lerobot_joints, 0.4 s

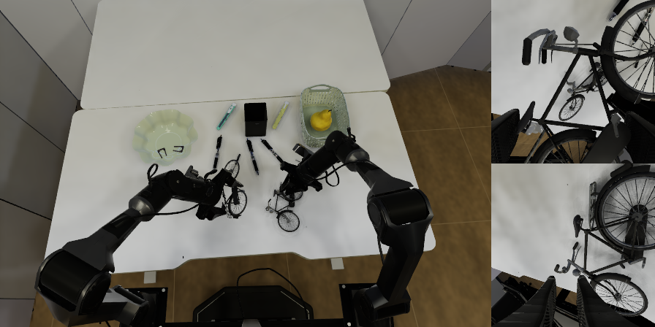R joints 10 119 -77 42 70 3, 315 -102 89, -27 59 -76, -30 -80 -51, 14. L joints -27 90 -55 -43 42 -46, 270 62 152, 12 -59 -80, 71 -51 49, 81. Camera 3 14 960, 42 0 -91, -1 -100 -1
{"right_j1.pos": 10.5, "right_j2.pos": 119.3, "right_j3.pos": -76.5, "right_j4.pos": 41.8, "right_j5.pos": 70.2, "right_j6.pos": 2.6, "right_grip.pos": 14, "left_j1.pos": -27.3, "left_j2.pos": 90.2, "left_j3.pos": -54.8, "left_j4.pos": -42.7, "left_j5.pos": 42.2, "left_j6.pos": -46.3, "left_grip.pos": 82}

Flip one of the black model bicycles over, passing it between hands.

{"right_j1.pos": 11.2, "right_j2.pos": 122.2, "right_j3.pos": -78.7, "right_j4.pos": 37.1, "right_j5.pos": 70.9, "right_j6.pos": 4.2, "right_grip.pos": 15, "left_j1.pos": -33.9, "left_j2.pos": 90.5, "left_j3.pos": -53.5, "left_j4.pos": -11.7, "left_j5.pos": 35.6, "left_j6.pos": -66.6, "left_grip.pos": 40}
